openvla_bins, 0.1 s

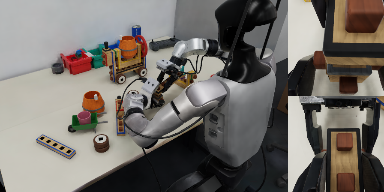R 66 -31 958, -48 86 14, -72 -48 50, 31. L 55 10 987, 59 -8 80, 73 49 -48, 57. Camera 625, 0 -82 -57

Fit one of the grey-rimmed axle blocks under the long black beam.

128 128 128 128 128 128 0 128 126 125 129 129 127 51
